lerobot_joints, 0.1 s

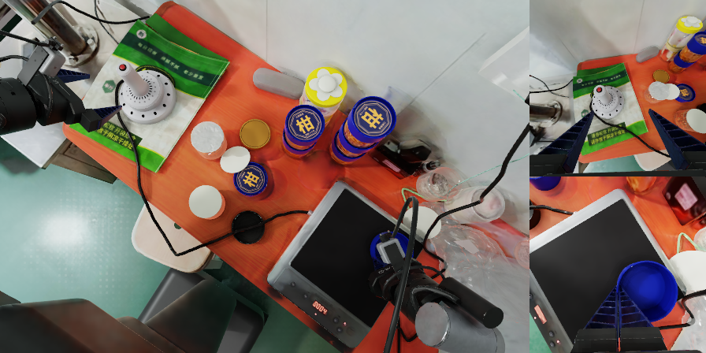R joints -18 -50 2 -94 -66 81 -136, 388 -325 81, 25 36 -90, 82 -57 0, 4. L joints 5 41 40 -129 63 85 97, 371 395 257, 70 -15 -69, -21 -98 0, 103. Camera 293 -59 885, 16 10 -98, 52 -85 0
{"right_j1.pos": -17.7, "right_j2.pos": -49.9, "right_j3.pos": 1.6, "right_j4.pos": -93.7, "right_j5.pos": -66.1, "right_j6.pos": 81.1, "right_j7.pos": -135.9, "right_grip.pos": 4, "left_j1.pos": 4.7, "left_j2.pos": 41.4, "left_j3.pos": 39.7, "left_j4.pos": -129.1, "left_j5.pos": 63.2, "left_j6.pos": 85.5, "left_j7.pos": 97.4, "left_grip.pos": 99}

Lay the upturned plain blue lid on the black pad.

{"right_j1.pos": -17.5, "right_j2.pos": -49.4, "right_j3.pos": 2.1, "right_j4.pos": -93.0, "right_j5.pos": -65.6, "right_j6.pos": 80.4, "right_j7.pos": -136.3, "right_grip.pos": 25, "left_j1.pos": 4.7, "left_j2.pos": 41.4, "left_j3.pos": 39.7, "left_j4.pos": -129.1, "left_j5.pos": 63.2, "left_j6.pos": 85.5, "left_j7.pos": 97.4, "left_grip.pos": 100}
